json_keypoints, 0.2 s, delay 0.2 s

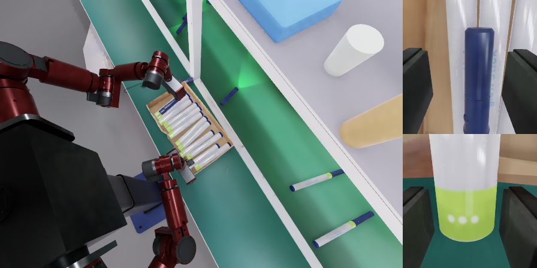R 340 -45 27, 3 1 -100, 11 -99 -1, 38. L 468 295 91, 7 2 -100, 24 -97 0, 39. Camera 344 -169 940, 16 25 -96, 87 -49 2
{"right": {"points": [337.0, -45.9, 146.6, 337.3, -16.2, 26.8, 343.4, -73.6, 26.5]}, "left": {"points": [460.6, 292.7, 210.7, 475.5, 266.0, 91.0, 461.2, 323.0, 90.9]}}

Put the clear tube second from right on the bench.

{"right": {"points": [337.2, -46.1, 146.4, 337.8, -20.6, 26.6, 343.1, -69.4, 26.3]}, "left": {"points": [460.6, 292.8, 210.6, 475.4, 266.6, 90.9, 461.4, 322.6, 90.9]}}
